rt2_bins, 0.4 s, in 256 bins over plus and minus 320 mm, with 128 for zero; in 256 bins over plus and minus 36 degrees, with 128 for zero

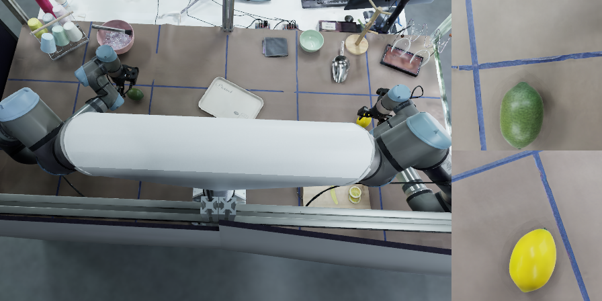R 395 -730 105, 0 0 -100, -33 -95 0, 88. L 526 496 108, 0 0 -100, -99 13 0, 88. Camera -267 -22 1628, 30 0 -95, 3 -100 1

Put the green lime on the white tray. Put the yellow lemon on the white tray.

0 130 128 124 128 130 108 0 131 125 122 128 126 120 0
